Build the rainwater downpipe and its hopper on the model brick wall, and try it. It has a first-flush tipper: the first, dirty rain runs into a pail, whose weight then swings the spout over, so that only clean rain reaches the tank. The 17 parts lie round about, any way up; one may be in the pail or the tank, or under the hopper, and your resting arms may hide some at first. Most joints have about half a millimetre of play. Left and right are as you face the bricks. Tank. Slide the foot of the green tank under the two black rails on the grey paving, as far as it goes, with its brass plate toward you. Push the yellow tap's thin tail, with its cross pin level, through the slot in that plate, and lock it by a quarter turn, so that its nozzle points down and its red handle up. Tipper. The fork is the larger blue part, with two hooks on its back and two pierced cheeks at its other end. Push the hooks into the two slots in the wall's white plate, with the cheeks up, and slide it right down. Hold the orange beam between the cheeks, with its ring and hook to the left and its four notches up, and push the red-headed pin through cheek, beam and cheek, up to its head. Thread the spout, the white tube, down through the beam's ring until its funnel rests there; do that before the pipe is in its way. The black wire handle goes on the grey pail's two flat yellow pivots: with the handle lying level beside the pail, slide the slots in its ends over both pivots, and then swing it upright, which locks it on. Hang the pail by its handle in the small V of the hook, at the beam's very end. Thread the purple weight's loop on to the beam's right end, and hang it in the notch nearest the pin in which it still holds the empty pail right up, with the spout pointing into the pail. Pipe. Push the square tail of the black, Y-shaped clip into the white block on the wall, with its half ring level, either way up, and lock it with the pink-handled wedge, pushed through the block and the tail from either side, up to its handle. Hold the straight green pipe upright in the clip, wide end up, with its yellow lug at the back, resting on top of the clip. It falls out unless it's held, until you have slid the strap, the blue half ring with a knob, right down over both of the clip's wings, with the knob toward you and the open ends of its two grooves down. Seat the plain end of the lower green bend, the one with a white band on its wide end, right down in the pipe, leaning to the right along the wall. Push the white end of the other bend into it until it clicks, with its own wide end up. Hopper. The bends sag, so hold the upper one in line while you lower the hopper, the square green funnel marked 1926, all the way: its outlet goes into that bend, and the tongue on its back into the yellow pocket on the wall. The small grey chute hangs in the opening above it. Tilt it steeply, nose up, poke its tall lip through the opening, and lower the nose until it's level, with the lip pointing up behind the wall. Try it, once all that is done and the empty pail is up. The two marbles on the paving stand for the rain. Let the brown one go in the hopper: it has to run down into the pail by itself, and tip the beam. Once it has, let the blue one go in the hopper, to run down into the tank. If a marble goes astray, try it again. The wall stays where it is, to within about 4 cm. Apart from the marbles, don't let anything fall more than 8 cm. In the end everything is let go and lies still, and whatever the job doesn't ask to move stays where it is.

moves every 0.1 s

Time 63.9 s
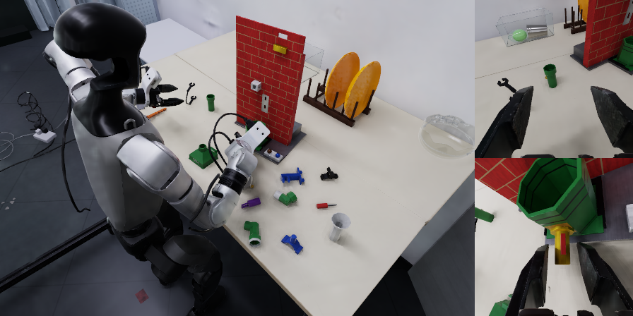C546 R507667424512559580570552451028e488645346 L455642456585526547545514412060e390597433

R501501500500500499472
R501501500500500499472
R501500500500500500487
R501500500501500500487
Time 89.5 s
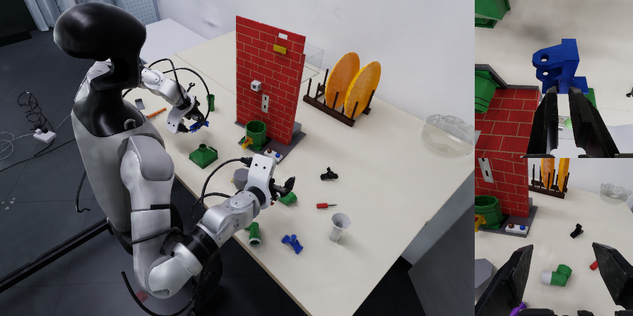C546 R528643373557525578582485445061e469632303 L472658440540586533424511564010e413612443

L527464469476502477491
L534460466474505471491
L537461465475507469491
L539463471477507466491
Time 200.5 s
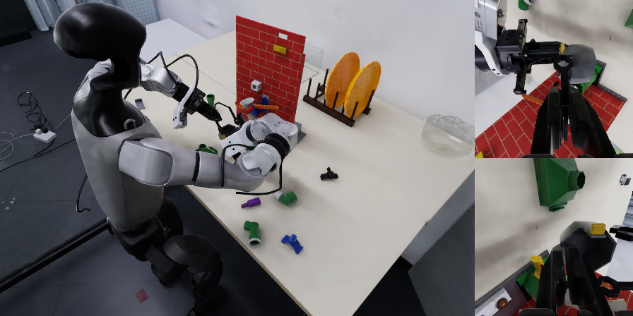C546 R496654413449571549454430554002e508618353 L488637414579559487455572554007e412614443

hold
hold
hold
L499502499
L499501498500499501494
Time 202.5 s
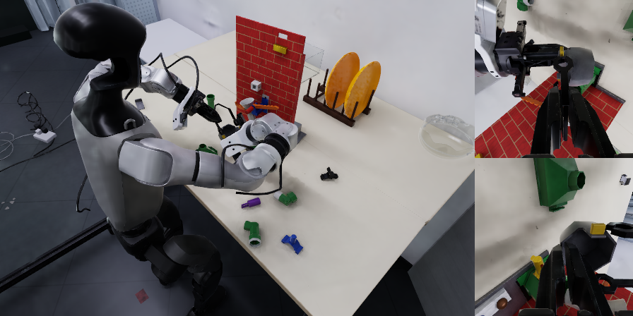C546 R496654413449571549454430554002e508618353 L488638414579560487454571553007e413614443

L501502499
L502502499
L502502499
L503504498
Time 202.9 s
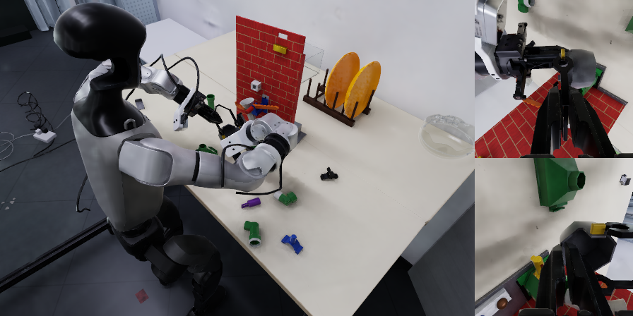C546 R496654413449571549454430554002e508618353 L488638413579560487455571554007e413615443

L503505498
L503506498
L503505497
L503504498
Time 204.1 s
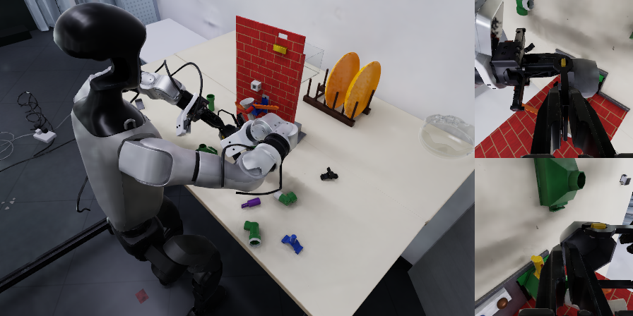C546 R496654413450571549454430554002e508618353 L490641411579560487455571554007e416619442

hold
R501500498496500497499
R502500497492500493499 L500500500
R503499496489500490499
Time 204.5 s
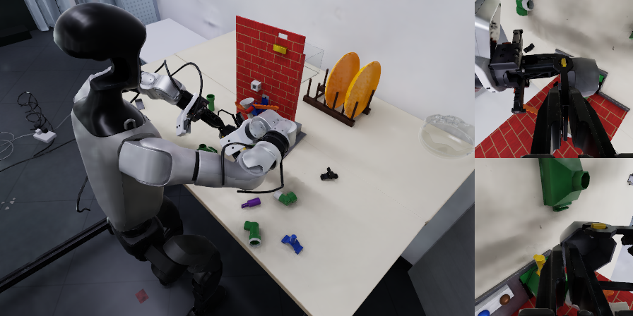C546 R497654412454576545450436558002e508616354 L490641411579560487455571554007e416619442

R503499496487500489499
R503499495485500488499
R504499495485501488499
R504499495485501488499
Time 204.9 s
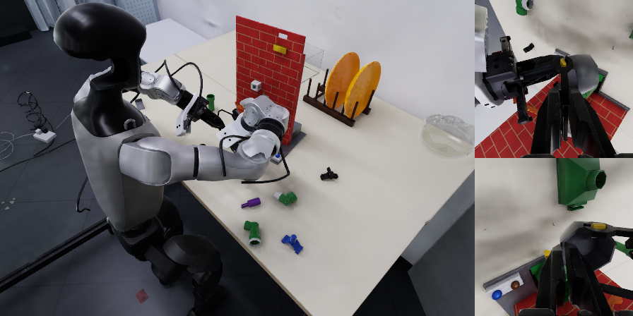C546 R498654411466589531441455567002e509611356 L490641411579560487455571554007e416619442

R503499495485501488499
R503499495484501488499
R503498495484501488499
R504498495484500487499
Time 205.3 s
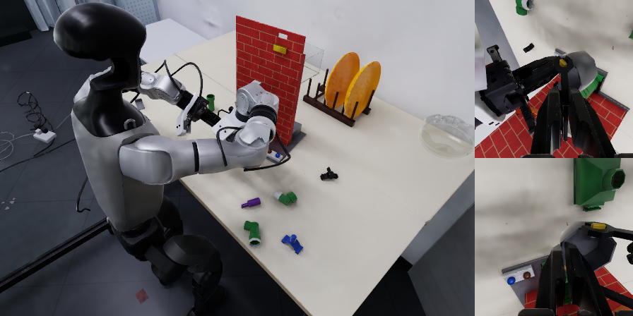C546 R499653410481597513436478573002e508606361 L490641411579560487454571554007e416619442

R504497495484500487499
R504498495486501488499e494481516
R504498496488501490499e494480515
R503500496492501494499
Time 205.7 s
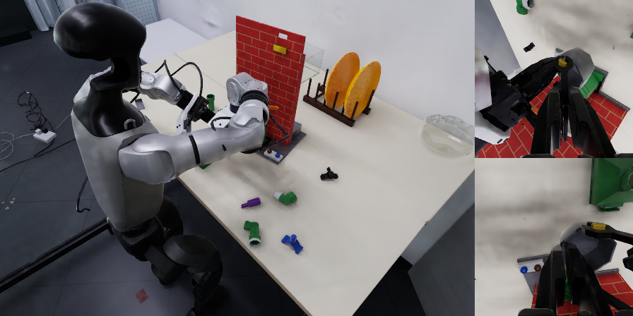C546 R500651409495600499434497575002e506601366 L490641411579560487455571553007e416619442

R502502497496501498499
R502501498
hold
hold
R502500500
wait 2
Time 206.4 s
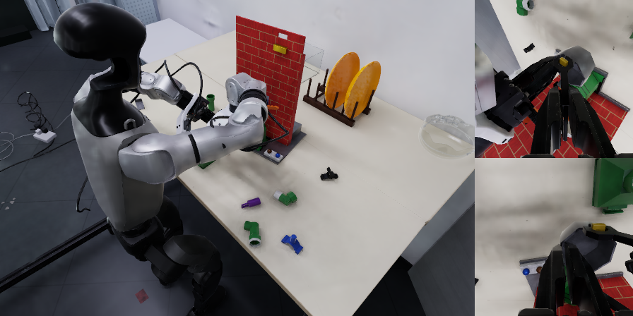C546 R500652408496600496434500575002e506600367 L490641411579560487455571554007e416619442

R501499500500500499514
R501499500500500499511
R501500500500500500507
hold
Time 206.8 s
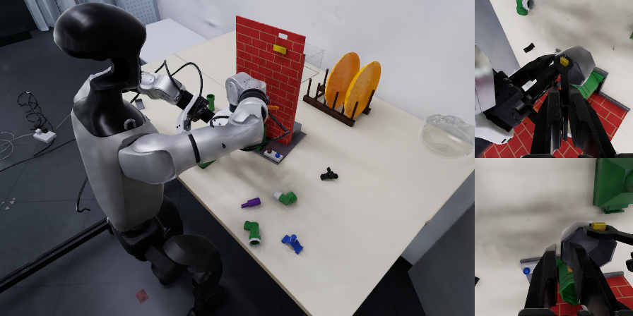C546 R501652408496600496434501575012e506600367 L490641411579560487455571554007e416619442

hold
hold
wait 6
R500489500
R500479501
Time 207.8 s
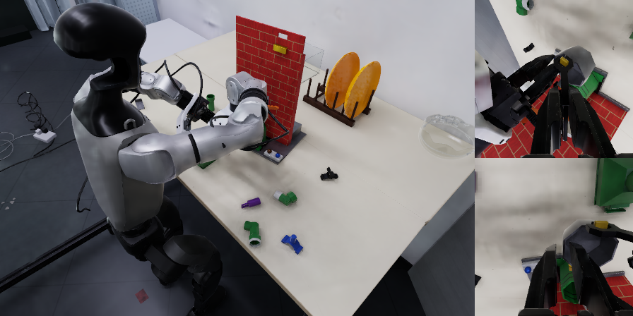C546 R501650408497600495434501575012e505599367 L490641411579560487454571554007e416619442

R499472502
R500472501
R500481500e497482500
R499491500e498487500
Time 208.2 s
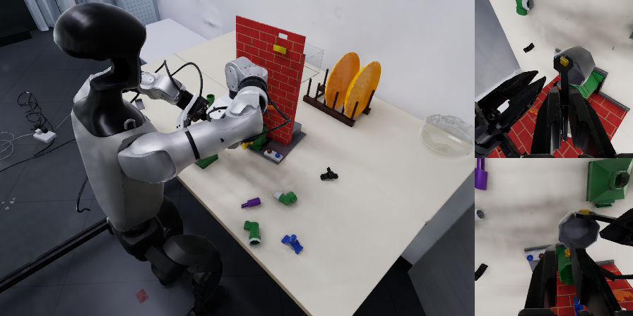C546 R501642409497600496434501575012e505595367 L490641411579560487454571554007e416619442

R500499498
R500501498
hold
hold
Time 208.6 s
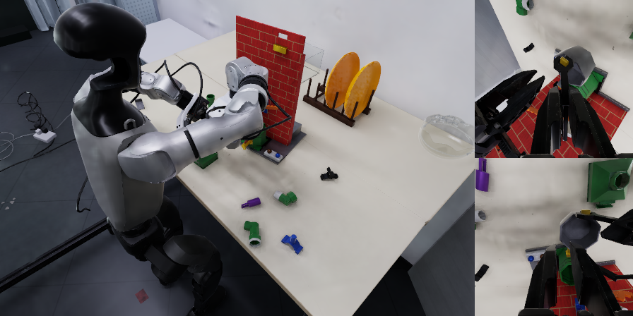C546 R501642408497600495434501575012e505593367 L490641411579560487454571554007e416619442

hold
hold
hold
R500495501502504505500 L497500506502496505494
R499490502505508509500 L495501513504493509494
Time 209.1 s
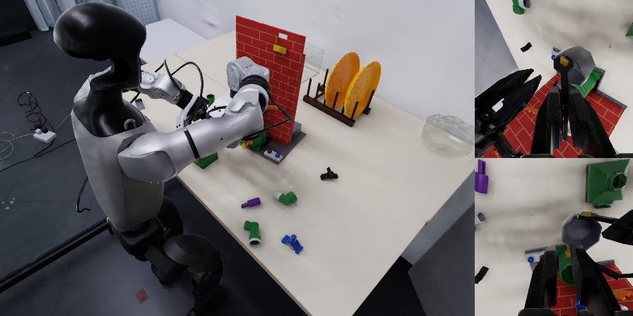C546 R501641408493600497436498577012e505593366 L490641412577563490451568554007e417618442

R498481503509515517500 L489501523507487515494
R497476503511520523500 L483503530510484520494
R494473505512522528540e506493479 L477503540516485523494
R492471506513522530540e505494479 L472504546521487525494
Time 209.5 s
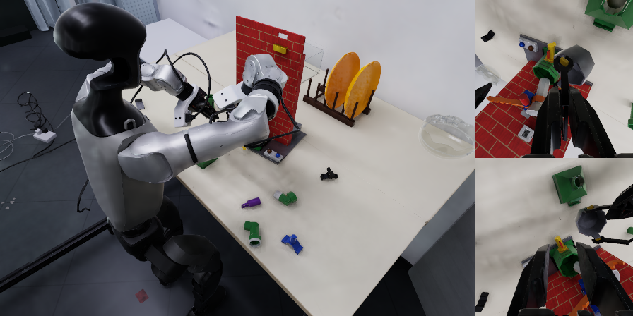C546 R501634409472595511456477587026e507592361 L485641421564577509432550554007e419614443

R491471507513522532533 L485511547523495525494
R490471508514521533515 L499518543523501525494
R490471509513520534505 L513521531519503522494
R491469509514519534500 L519520522517501518494e540491493
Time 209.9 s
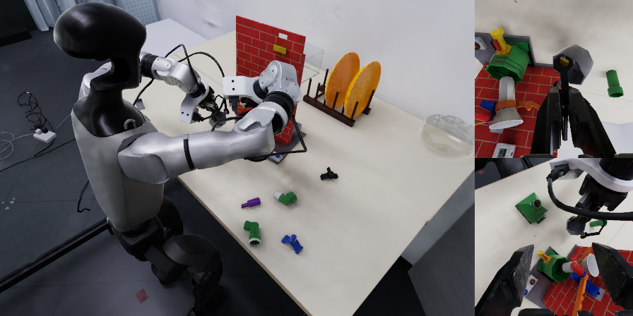C546 R498623411443572540499451587060e509593351 L485646435539586534423510562007e428608443

R494470507513519534500 L520515516511499511494e532490493
R496471505512520534500 L517512517506497506494
R500475503511521533500 L516511513502498503494
R503479500510521533500 L517506511
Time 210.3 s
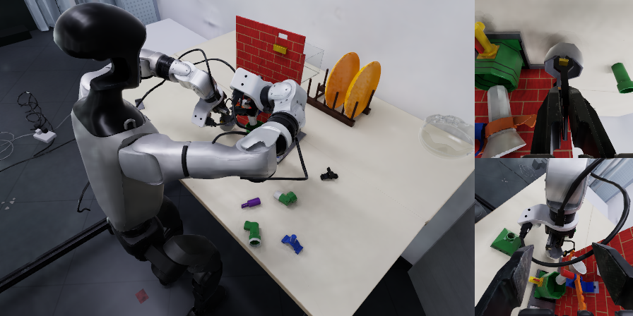C546 R499615412435540565543449574060e510595341 L491651439531586540422500562007e436607441

R510487496508524531500 L512502508
R514493494507527529500 L506499506
R521504488505530525500 L504497503e502490499
R524513484502531522500 L504497501e502489499
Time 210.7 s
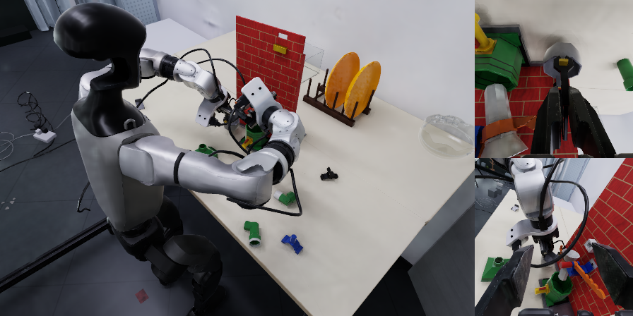C546 R506614408454515588580465548060e507597328 L493651440531586541422499563007e438606440

R528521478501534517500 L502499501
R528526475499535514500
R528532469498536511500
R527536464496536509500
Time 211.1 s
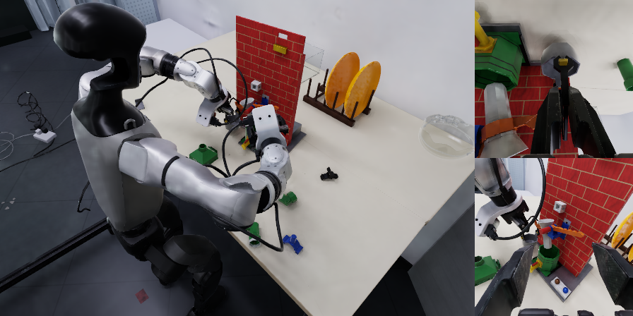C546 R517622400491512599597479511060e502596319 L493651440531586541422499562007e438605440

R524538458495536508500
R521539455495537507500 L500498501
R515537454495534505500
R510535454495532504500 Le500492500
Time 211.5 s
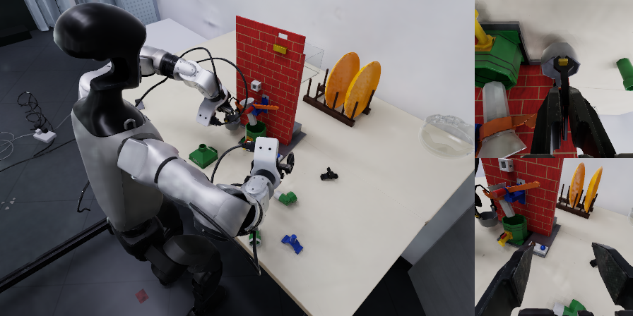C546 R527637382540520589591486462060e497595313 L493651441531586541421499562007e438604440

R506527462495525503500 Le501492499
R502521471496519503500
R499513484498509502500 L499503498
R496508492499503502500
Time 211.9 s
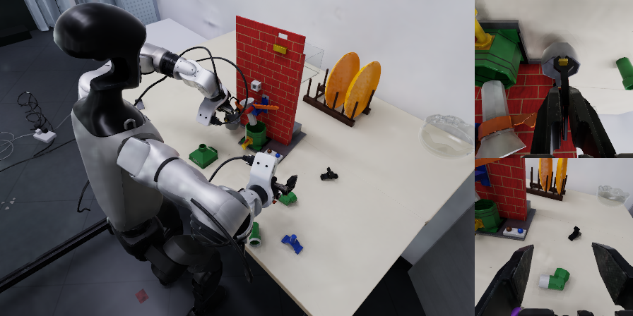C546 R530642373558523578581486444060e497595313 L493651441531586541421499561007e439602440

R495505497
R496506497
R496506497
R495506498
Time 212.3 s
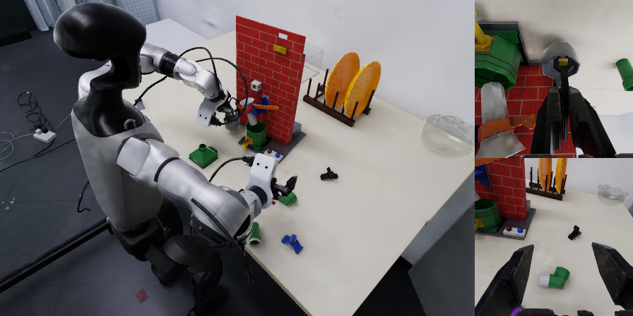C546 R529643373558524578581486443060e497595313 L493651441531586541421499561007e439602440

R496504499
R497503500
R498502500
hold
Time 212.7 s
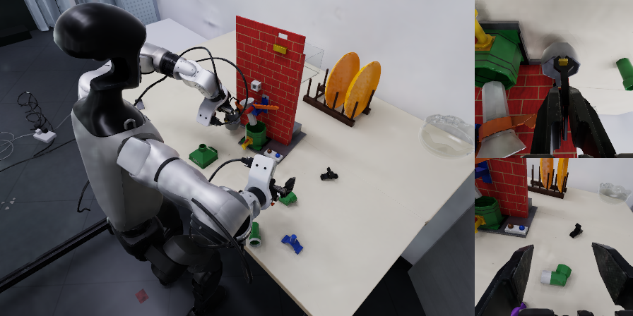C546 R528643373558525578582486444060e497595313 L493651441531586541421499561007e439602440

hold
hold
hold
L505499496
L510499492
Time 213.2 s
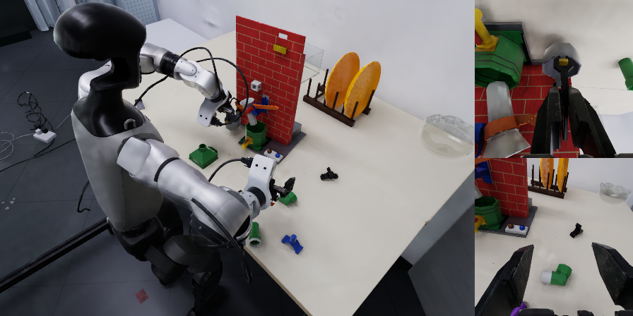C546 R528643373558525578582486444060e497595313 L494651439532586540422500563007e440602440

L512500492499499500494
L509500496
L507500497
L504502499
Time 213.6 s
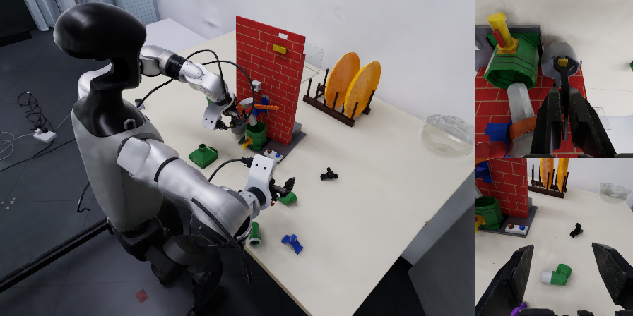C546 R528643373558525578582486444060e497595313 L498651436532586539422500563007e443603438

L502505501
L501506502
L500508502
L500509503
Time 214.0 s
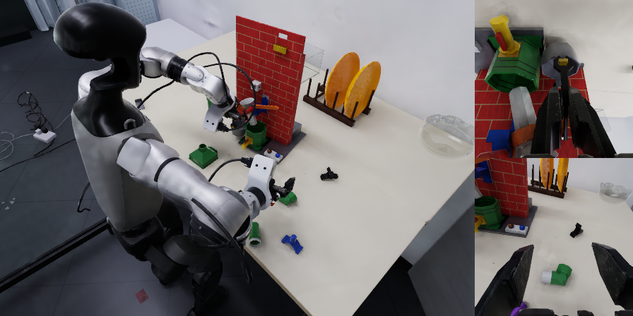C546 R528643373558525578582486444060e497595313 L499653435532586539422500562007e444603437

L499508503e500499500
L499505503e500497500
L498504502
L498503501
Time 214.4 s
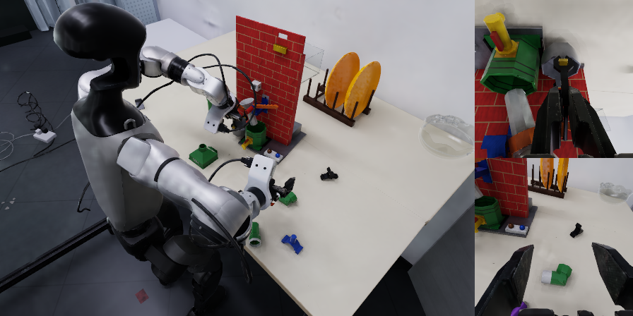C546 R528643373558525578582486444060e497595313 L499654436532586541421500562007e445603437

L498503501
L498502501
L499502501
hold
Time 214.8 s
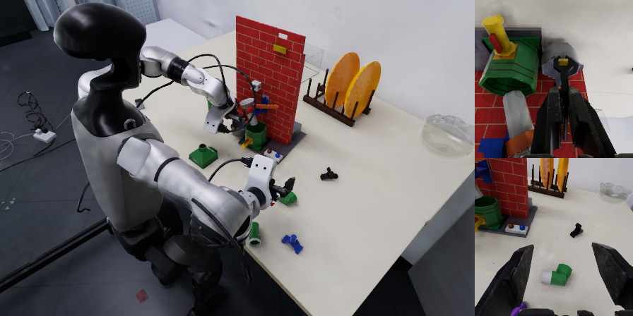C546 R528643373558525578582486444060e497595313 L499654436532586540421500562007e445603437

hold
hold
hold
L500500500500500499514
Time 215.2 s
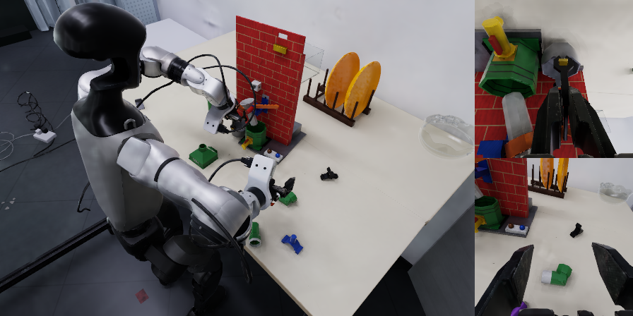C546 R528643373558525578582486444060e497595313 L498654436531586540421500562008e445603437

L500500500500500499512
L500499500500500499509
hold
hold
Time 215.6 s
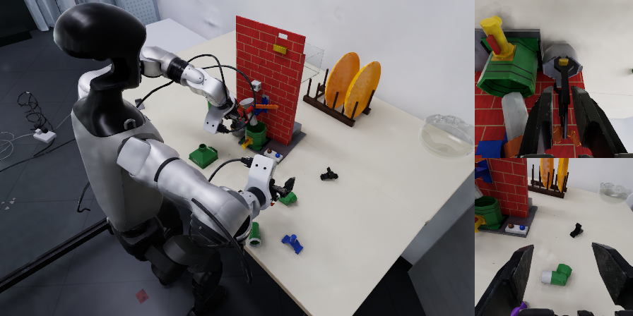C546 R528643373558525578582486444060e497595313 L498655436531586540421500561018e444603437

hold
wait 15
R499501500496495498500 L497491496
R498503500493490496500 L494482491
R496505500487482491476 L492480482494500500500
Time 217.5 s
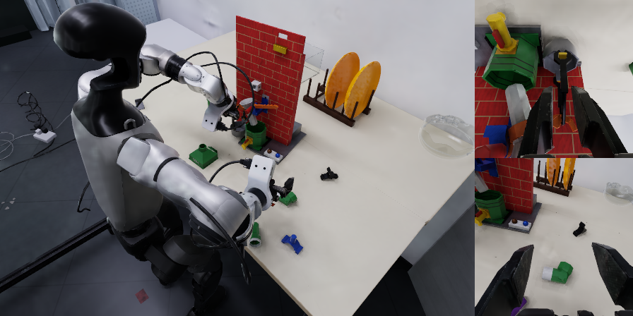C546 R527645373552528581586482452054e496595312 L497651435533586540421501561018e443602438

R495506501483477488476 L493483474488501499500
R495507501480472486487 L497493464477500496500
R495509500479471486500 L501501455468499493500
R496510498478470485500 L503503452461497491540
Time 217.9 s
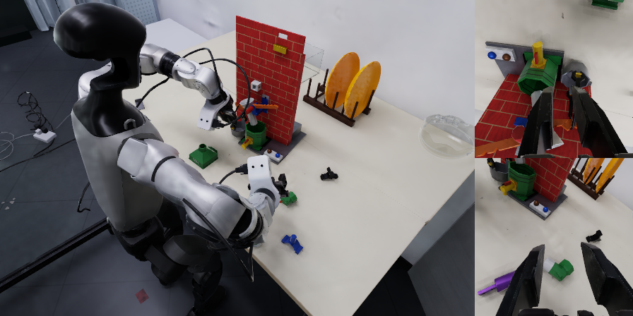C546 R524648374527541587592462489036e495593312 L496649423537592515421523557025e440603439

R497509497478470484500 L504498453459496490540
R497509497478471484500 L505490458459494489527
R497509498478471484500 L505484461459493489508
R496509499478470485500 L504479470460490489500
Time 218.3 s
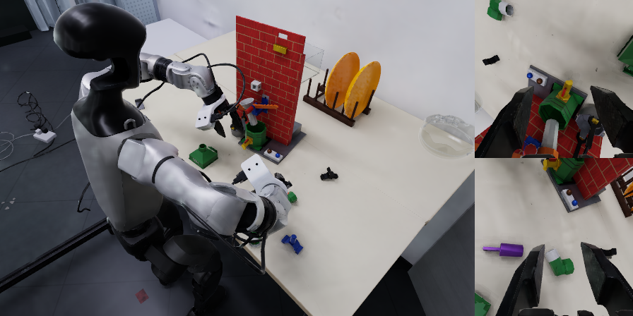C546 R521651373504560580579449535036e496592313 L497647410549584475422555530059e434610441

R497508499479470485500 L504475476460489489500
R498508498479471485500 L503472485461487489500
R499508498479471484500 L503470491461485489500
R499507498479470484500 L501470501462483489500
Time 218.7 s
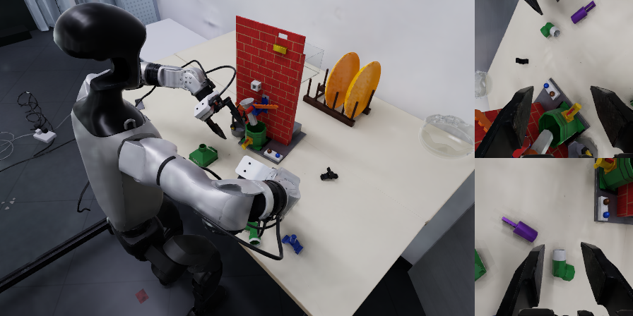C546 R519655373489577563554451569036e499594315 L498641407563563454427568492059e426616442

R499507498479470484500 L499471509462482490500
R499506499479471484500 L496473518464479490500
R499506499480471485500 L493475524465478490500
R499506499480471485500 L488479532467475490500
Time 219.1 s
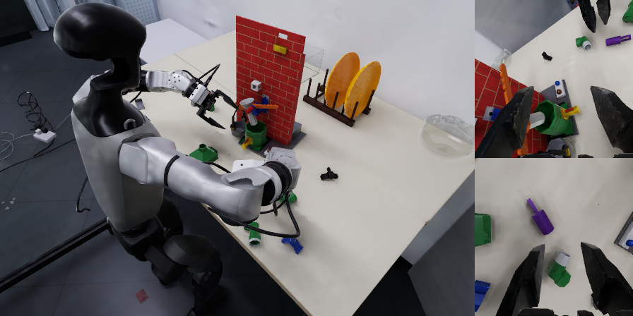C546 R516659372485594531510470595036e504596322 L496634416584532456446558439059e412621440

R499506499480470485500e512511518 L484483537468474490500
R500504500481472485500e511511518 L477488543471471492500
R501502502484473486500 L473492547473469493500
R503498503488479488500 L465498548477467495500
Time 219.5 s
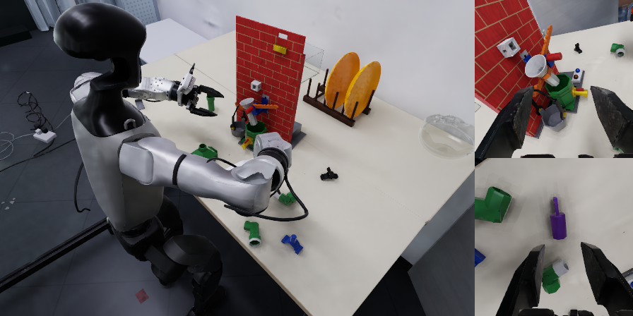C546 R514662371494600504473494596036e507599328 L486635433597517484480534408059e397621436

R502499502491485491500 L460502548480466496500e461489480
R503498501495492494500 L454505544485467499500e464482480
R502497502498497497500 L452504541488467500500
R503496503 L453503534493470502500
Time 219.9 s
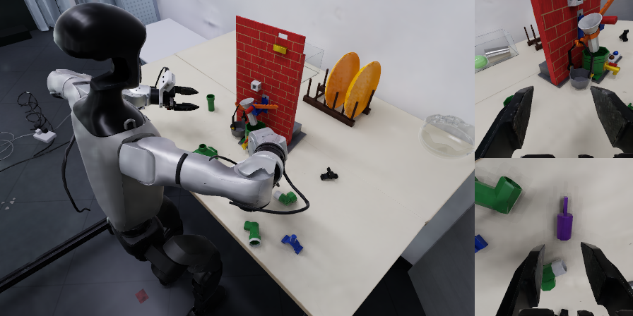C546 R515663370499600497463503593036e508600331 L468641449595521523520518404059e384614429

R502496504 L455503529495472503500
R502496504 L465501521497479502500
R502496504 L475498516498484500500
R501497504 L488497508498492499500
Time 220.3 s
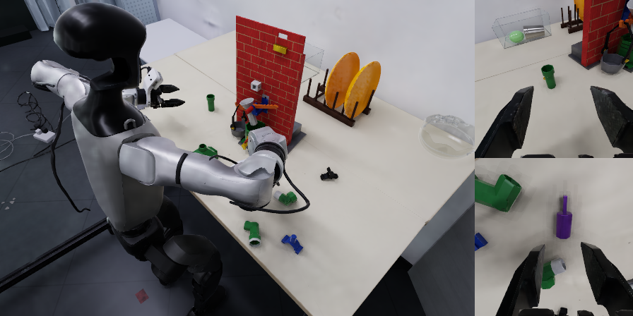C546 R515662371500600497463503593036e508600331 L455642457585526546543517411059e380607425

R501498503 L494499502498497499500
R501498502
R501499501 L498502498
L498504498
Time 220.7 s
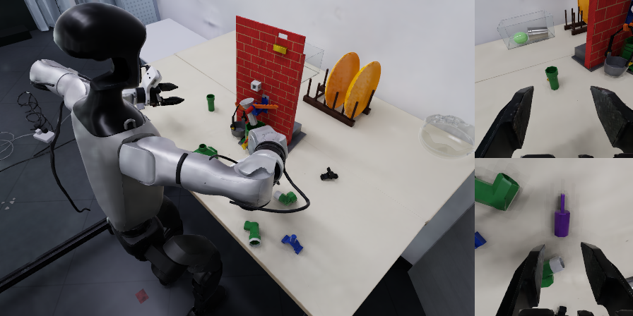C546 R515662371500600498463502593036e508600331 L455641457585525547544516412059e379606425

L497504498
L497504498
L498503499
hold
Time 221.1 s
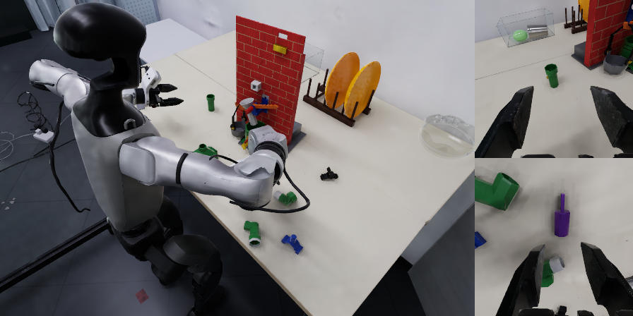C546 R515662371500600498463502593036e508600331 L454642457585526547544515412059e379606425

hold
hold
hold
R499506501501500501500
R498513501501499502500
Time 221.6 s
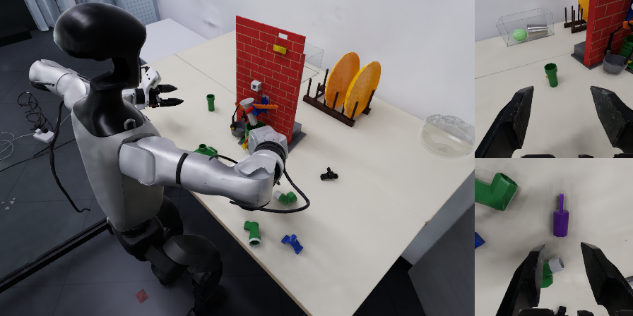C546 R515663372499600499463501593036e509600331 L454642457585526547544515412059e379606425

R498519500501499503500
R499520499500499503500
R499520499500500503500
R499520499500500503500
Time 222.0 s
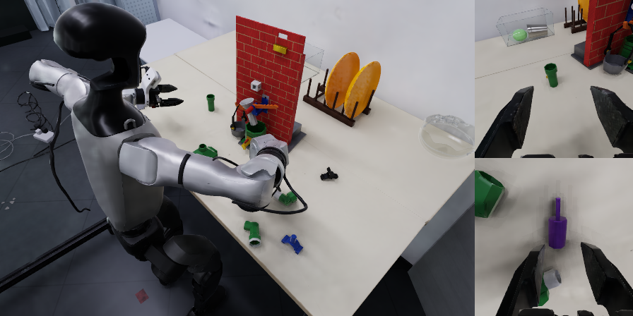C546 R514669373495600500462498593036e509603333 L454642457585526547544515412059e379606425

R500513498
R500507497
R500503497499499501464
R499503497499499501464
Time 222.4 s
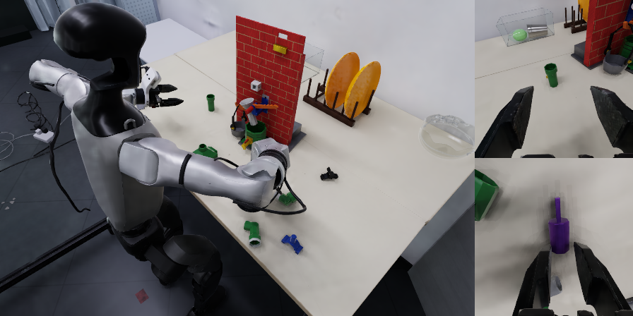C546 R514671373494600501462497593020e509605333 L454642457585526547544515412059e379606425

R499503497499500501479
R499503498499500500482
R499503498499500500482
R498502498499500500482
R498502498
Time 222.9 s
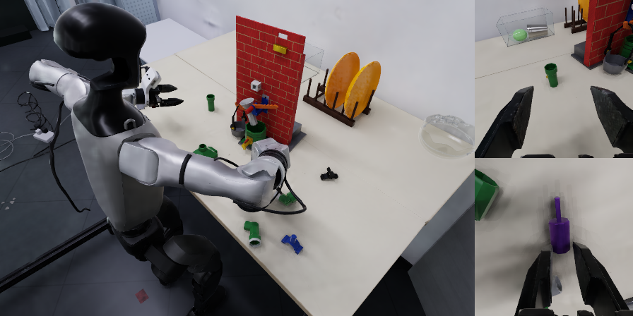C546 R514671373494600501462497593019e509604333 L454642457585526547544515412059e379606425

R499502498
R499502498
R499502498
R499494498
R499486498
R499480498
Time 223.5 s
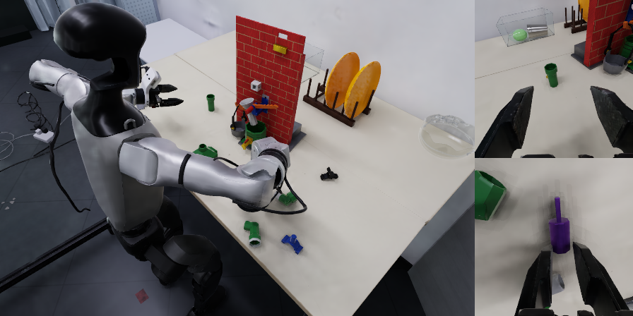C546 R514669372494600499462499593019e509604333 L454642457585526547544515412059e379606425

R499478501
R499485502
R499491503
R500495502
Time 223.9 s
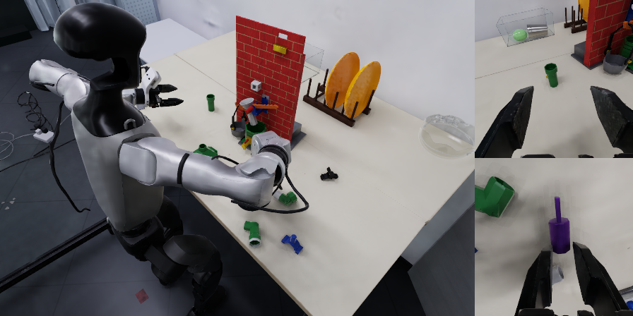C546 R514665371493600499462499593019e509602332 L454642457585526547544515412059e379606425

R501496502
R501496502
R501496503
R501497502
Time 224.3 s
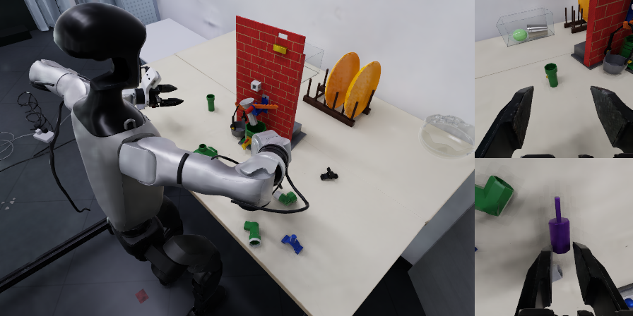C546 R514664372494600499462498593019e509601332 L454642457585526547544515412059e379606425

R501498501
hold
hold
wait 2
R491499501505502505490
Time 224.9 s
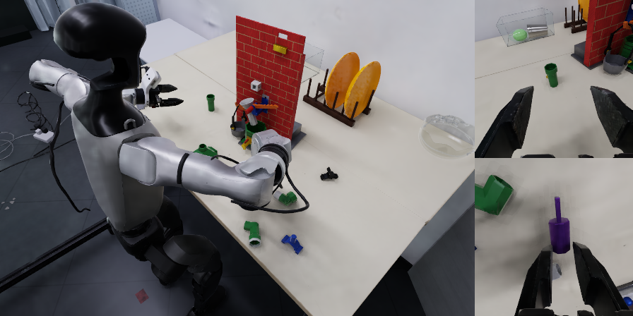C546 R514664372493600500462498593019e509601332 L454642457585526547544515412059e379606425

R481499502510504509490
R465497505518507516490
R455495508524509521490
R452487514528512524490
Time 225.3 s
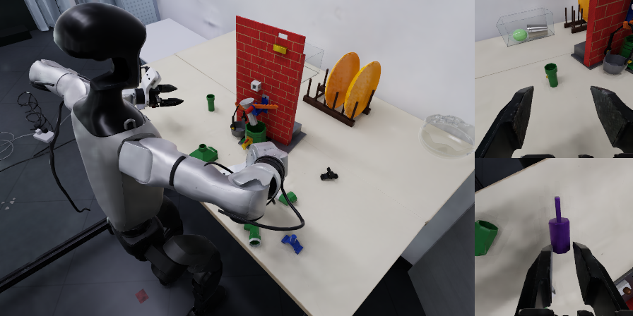C546 R503663373476594523476471593019e505599324 L454642457585526547544515412059e379606425

R453480519529513525490
R460471525530515525490
R466467527530517524490
R476462529529520523490
